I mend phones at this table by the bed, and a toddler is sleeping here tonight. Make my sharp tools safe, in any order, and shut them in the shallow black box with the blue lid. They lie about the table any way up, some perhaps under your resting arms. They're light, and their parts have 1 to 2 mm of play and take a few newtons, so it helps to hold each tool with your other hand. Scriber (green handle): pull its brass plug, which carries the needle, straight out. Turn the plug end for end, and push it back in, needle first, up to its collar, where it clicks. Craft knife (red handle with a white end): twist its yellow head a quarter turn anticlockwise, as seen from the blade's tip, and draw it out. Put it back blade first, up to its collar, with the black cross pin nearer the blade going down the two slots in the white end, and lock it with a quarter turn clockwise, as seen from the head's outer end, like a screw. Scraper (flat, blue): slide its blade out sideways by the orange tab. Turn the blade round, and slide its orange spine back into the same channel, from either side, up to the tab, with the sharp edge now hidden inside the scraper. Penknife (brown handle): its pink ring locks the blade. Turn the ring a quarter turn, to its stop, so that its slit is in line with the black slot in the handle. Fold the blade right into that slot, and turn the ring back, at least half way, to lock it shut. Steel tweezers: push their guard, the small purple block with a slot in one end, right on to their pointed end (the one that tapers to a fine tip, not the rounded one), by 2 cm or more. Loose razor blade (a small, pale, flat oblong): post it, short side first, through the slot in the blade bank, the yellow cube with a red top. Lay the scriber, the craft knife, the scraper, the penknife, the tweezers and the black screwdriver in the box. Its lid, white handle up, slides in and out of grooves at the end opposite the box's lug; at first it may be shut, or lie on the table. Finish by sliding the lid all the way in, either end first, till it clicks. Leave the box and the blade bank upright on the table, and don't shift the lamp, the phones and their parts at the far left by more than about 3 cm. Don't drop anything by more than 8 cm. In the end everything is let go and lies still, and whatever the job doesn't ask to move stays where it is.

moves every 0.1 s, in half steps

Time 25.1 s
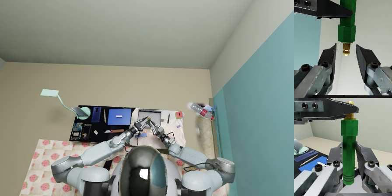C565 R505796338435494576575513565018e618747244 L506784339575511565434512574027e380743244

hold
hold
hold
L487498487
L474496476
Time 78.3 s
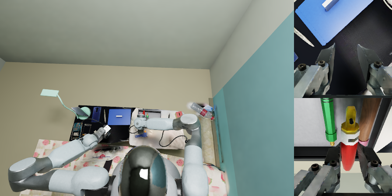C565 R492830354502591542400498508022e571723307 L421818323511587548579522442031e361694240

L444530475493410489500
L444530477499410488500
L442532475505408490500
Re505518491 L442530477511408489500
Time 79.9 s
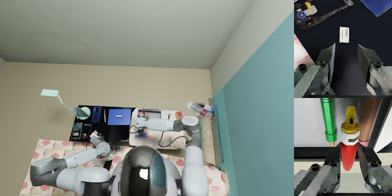C565 R492831354502591542400498508022e572727305 L392831315455577545564493576031e366718242

R500506498
R500514498
R500526496
R498534496
R496544496
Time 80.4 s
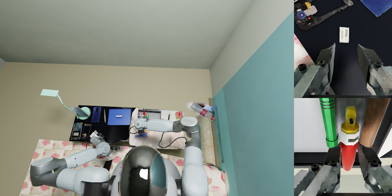C565 R493836354502591542400498508022e571730304 L392831315455577545564493576031e366718242

R496550498e486540481
R498542498e490538481
R497530494
R494510499498498500514
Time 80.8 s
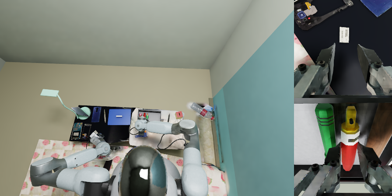C565 R494843354502591541400499508022e570735301 L392831315455577545564493576031e366718242

R492502501500498500508
R492500501500500500506
R494498499
R496498498
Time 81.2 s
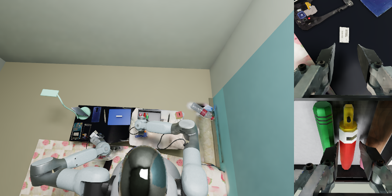C565 R493843354502591541400499508029e569735301 L392831315455577545564493576031e366718242

R496500498
R496500498
R494500497
R494500497
R496500498
R496500498
R496500498
R496498498
R496498498
R496500498
R496500498
R496500498
R496500498
R496500498
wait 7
R500486500 L496512504
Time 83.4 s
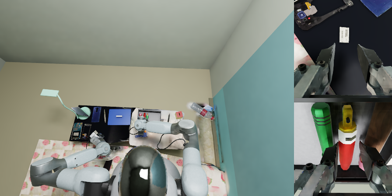C565 R493843354502591541400499508029e569734302 L392832315455577545564493576031e366719242

R500474500 L493526509
R500446502 L483546516
R504426504 L476560522
R500436504e524484504 L468552525e517542486
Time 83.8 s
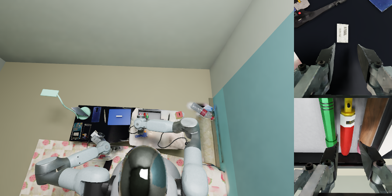C565 R492833354503591541400499508029e572731303 L390841319456578545565493576031e369724243

R498456502e518492500 L464536527e514534481
R502482498 L475518516
R504494500 L486510505
R506498503 L498510500
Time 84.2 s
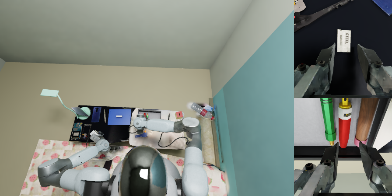C565 R492829354502591541400499508029e573730303 L386845322455577545564493576031e370729240

R506498503 L498510500
L498510500e507516485
L498510498e508518481
L498508496
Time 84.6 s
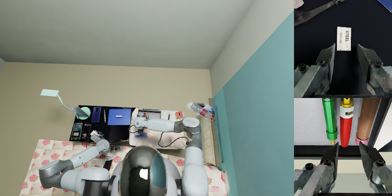C565 R492829354502591541400499508029e573730303 L387847322455577545564493576031e371731238

L498504498
hold
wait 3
L498502500500498500491
L498504500500498500491
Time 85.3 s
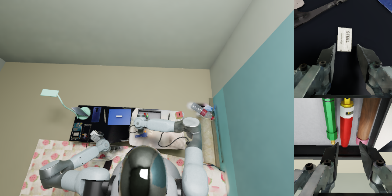C565 R493829354502591541400499508029e574730303 L386847322455577545564493577027e372732238

L500504500500500500493
L502504500
L502504500500500498489e503508488
L504504498500500498489e503508488
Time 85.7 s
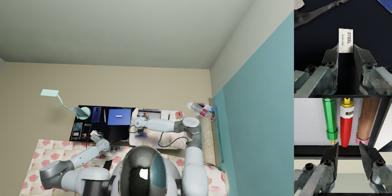C565 R493829354502591541400499508029e574730303 L386847322455577545563493577020e372732237

L504502498500500500492
L504502496498500500493
L504504496498500498493
L504502498500500498493
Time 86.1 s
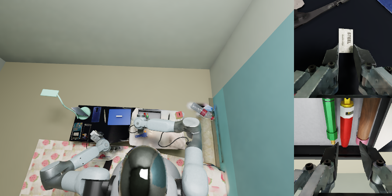C565 R493829354502591541400499508029e574730303 L386847322455577545563492577019e372733237

L502502498
L502504496
L502504496
L502502496
L502502496
L502504496
L502504496
L502502496
L502502496
L502504496
L502504496
L502502496
L502502496
R509500491498492498509 L502486496
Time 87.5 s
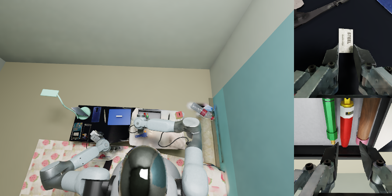C565 R493829354502591541400499508029e574730303 L386847322455577545563492577019e372733237

R519498484496484496509 L502468496
R545496464491464491507 L520450500494512503490
R563496444487448487500 L537442505492522503490
R586492428485434485500 L573456508486546505504e486472499
